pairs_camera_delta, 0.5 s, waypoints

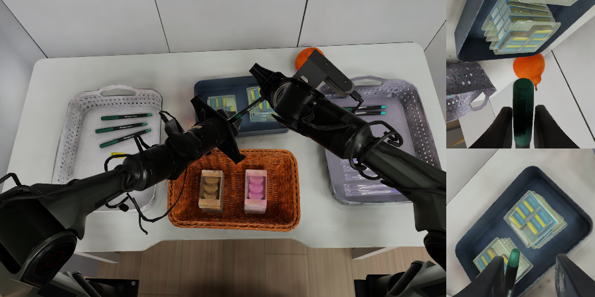R 121 -115 706, 6 -25 97, 76 64 12, 33. L 22 -65 778, 48 -35 80, -58 -82 -2, 14. Camera 864, -6 -40 -92

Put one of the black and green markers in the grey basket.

R: position x=+0 y=+0 z=+0 rotation rx=+0.0 ry=+0.0 rz=+0.1 grip=-1 | L: position x=+34 y=-7 z=+1 rotation rx=-0.6 ry=+1.5 rz=-7.6 grip=-14
